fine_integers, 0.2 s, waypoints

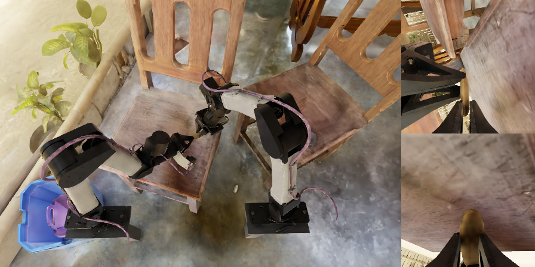R 302 -49 563, -11 43 -89, -80 -57 -18, 15. L 271 -11 569, 59 -68 -43, -11 46 -88, 5. Camera -134 -44 1367, 47 -1 -88, -2 -100 0
30181,-4857,56314,-24753,12202,4231,1523,27107,-1119,56934,-5698,22454,-13102,528

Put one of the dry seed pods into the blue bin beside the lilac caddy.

30181,-4857,56314,-24756,12205,4227,1310,27095,-1106,56940,-5719,22457,-13107,0
